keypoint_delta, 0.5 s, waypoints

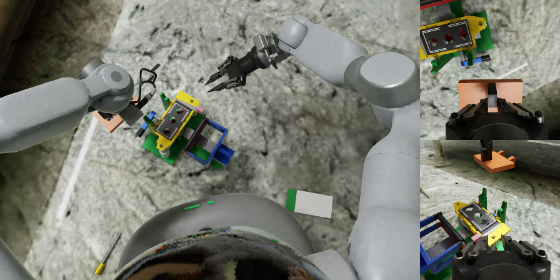R -3 1045 420, -77 60 -24, -30 0 95, 23. L -256 992 333, -18 97 18, -70 0 -72, 14. Camera 1261, 0 97 24, 100 0 0

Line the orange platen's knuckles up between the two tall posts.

R500500500502500496499500505 L631529500507500502483500486
